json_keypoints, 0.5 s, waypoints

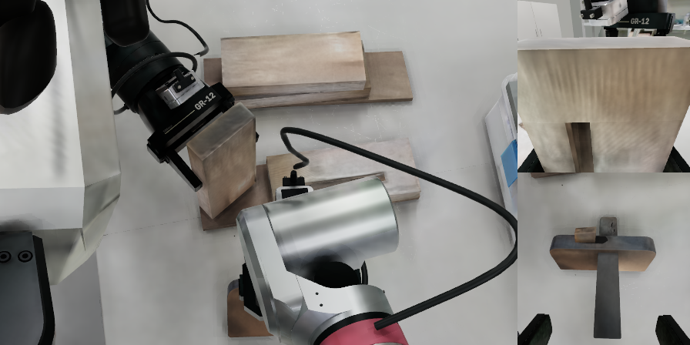R 237 -140 164, 0 0 -100, 99 -14 0, 85. L 184 59 132, 52 -84 -12, -85 -53 1, 81. Camera 161 -311 988, 7 37 -93, 98 -19 0
{"right": {"points": [237.6, -139.7, 284.0, 185.1, -133.2, 164.2, 289.1, -147.4, 163.8]}, "left": {"points": [121.2, 160.7, 146.8, 141.0, 32.8, 132.7, 226.9, 86.1, 132.0]}}

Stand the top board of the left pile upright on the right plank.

{"right": {"points": [239.7, -141.1, 263.4, 205.9, -136.5, 143.2, 274.8, -146.3, 143.6]}, "left": {"points": [120.4, 159.0, 141.1, 146.6, 34.7, 127.1, 221.4, 81.8, 127.2]}}
